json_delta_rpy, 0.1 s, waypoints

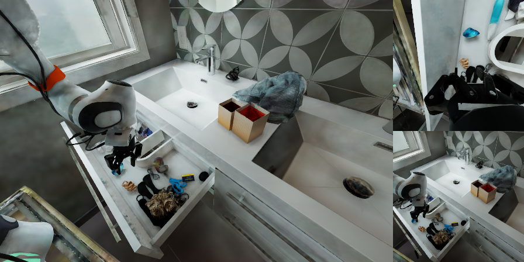R 317 -31 -140, -36 10 -93, 92 -13 -37, 56. Camera 183 -460 365, 61 36 -70, 45 -89 -7

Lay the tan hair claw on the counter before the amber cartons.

{"arm": {"position": {"x": -1.1, "y": -6.4, "z": -15.2}, "rotation": {"roll": -1.5, "pitch": 0.1, "yaw": -1.0}, "grip": 0.67}}
